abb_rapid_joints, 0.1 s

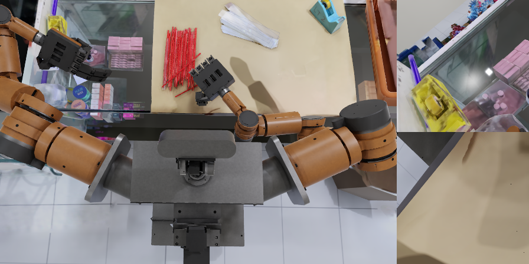R joints 121 -102 20 80 -49 -64 -115, 329 -23 23, -7 -6 -100, -100 0 7, 61, tips -96 -72 151, -113 -135 150, -86 -152 152, -37 -90 42, -19 -109 35. L joints -91 -31 -116 64 -122 -125 -36, 439 511 90, 57 1 -82, 2 -100 0, 151, tips -94 46 167, -183 207 115, -160 232 111, -37 90 43, -19 109 34. Camera -146 -6 1270, 22 1 -98, 1 -100 0
T_ROB_R: MoveAbsJ [120.9,-101.7,19.6,79.7,-49.1,-63.9,-115.4], vmax, fine, tool0;
T_ROB_R: g_MoveTo 61.1;
T_ROB_R: Set_thumb [-96.0,-71.7,150.9];
T_ROB_R: Set_index [-112.6,-134.6,150.0];
T_ROB_R: Set_middle [-86.4,-152.1,151.5];
T_ROB_R: Set_ring [-37.4,-90.4,42.5];
T_ROB_R: Set_little [-18.8,-109.0,34.7];
T_ROB_L: MoveAbsJ [-90.6,-30.8,-115.9,64.1,-121.8,-125.2,-36.3], vmax, fine, tool0;
T_ROB_L: g_MoveTo 151.0;
T_ROB_L: Set_thumb [-94.2,45.9,166.8];
T_ROB_L: Set_index [-182.8,207.2,115.3];
T_ROB_L: Set_middle [-159.5,231.6,110.6];
T_ROB_L: Set_ring [-36.7,90.4,43.2];
T_ROB_L: Set_little [-18.7,109.2,34.4];

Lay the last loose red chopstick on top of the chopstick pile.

T_ROB_R: MoveAbsJ [121.7,-100.9,18.2,80.1,-48.1,-64.9,-114.4], vmax, fine, tool0;
T_ROB_R: g_MoveTo 60.7;
T_ROB_R: Set_index [-113.4,-135.0,148.3];
T_ROB_R: Set_middle [-87.1,-152.4,150.0];
T_ROB_R: Set_ring [-37.2,-90.5,43.3];
T_ROB_R: Set_little [-19.1,-109.3,34.6];
T_ROB_L: Set_index [-182.7,207.1,115.4];
T_ROB_L: Set_middle [-159.1,231.2,111.2];
T_ROB_L: Set_ring [-36.7,90.4,43.1];
T_ROB_L: Set_little [-18.8,109.3,34.2];
